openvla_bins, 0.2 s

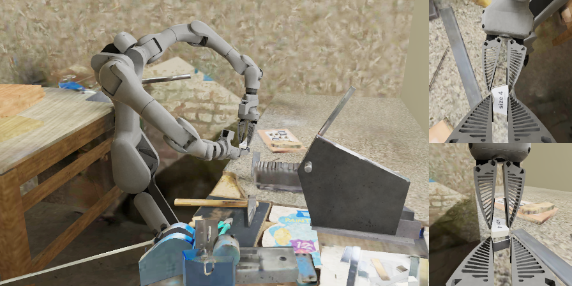R 136 41 2211, 52 4 85, 83 19 -52, 36. L 148 -2 2222, -11 97 20, -90 -18 40, 30. Camera 812, 0 -94 -34

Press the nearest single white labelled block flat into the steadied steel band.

128 128 128 128 128 128 0 128 130 128 128 128 128 0
